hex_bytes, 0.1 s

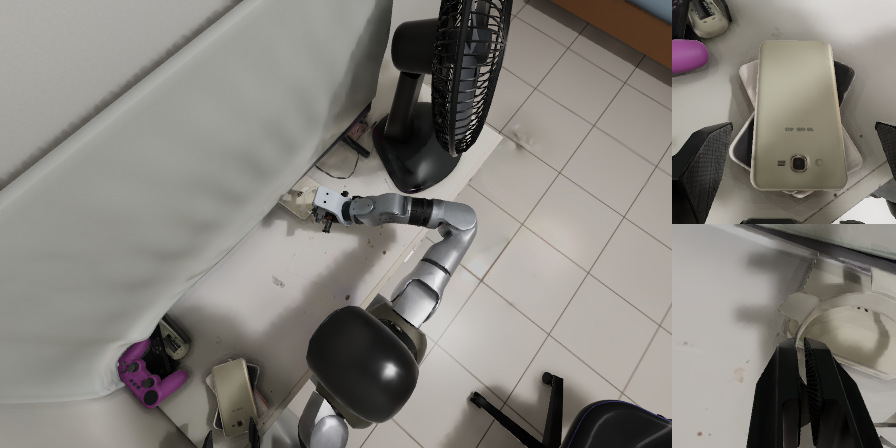R -54 806 268, -76 62 20, 27 2 96, 4. L -215 777 -207, -23 61 76, 95 -1 30, 82. Camera 884, 0 96 28, 100 0 0

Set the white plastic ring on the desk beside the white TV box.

7E97548228798047ACFFF800800800800800800000
